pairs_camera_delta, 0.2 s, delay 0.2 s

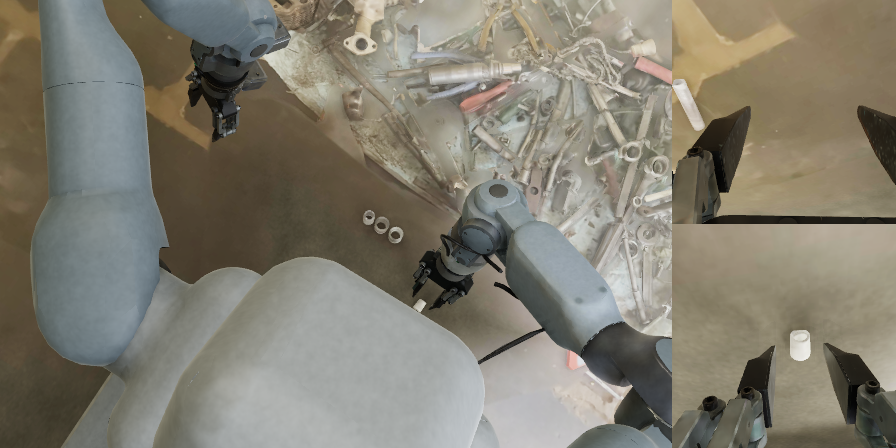R 152 130 1440, -26 50 83, 80 59 -10, 34. L -214 -167 1363, -30 34 89, 52 84 -14, 69. Camera 1467, 0 -17 -99

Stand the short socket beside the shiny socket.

R: position x=-2 y=+6 z=+10 rotation rx=-0.2 ry=+0.0 rz=+0.3 grip=-5 | L: position x=+0 y=+0 z=+0 rotation rx=-0.1 ry=+0.0 rz=+0.0 grip=+1
